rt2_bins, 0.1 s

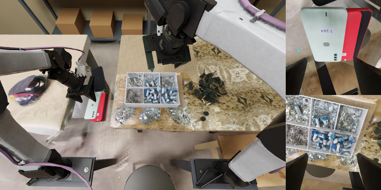R 346 -71 199, 40 7 -91, 19 -98 1, 86. L 298 277 2, -2 -34 -94, -7 -94 34, 83. Camera 50 -3 571, 43 1 -90, 1 -100 -1

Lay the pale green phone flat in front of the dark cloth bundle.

0 128 128 128 128 128 128 1 128 128 122 128 128 128 15
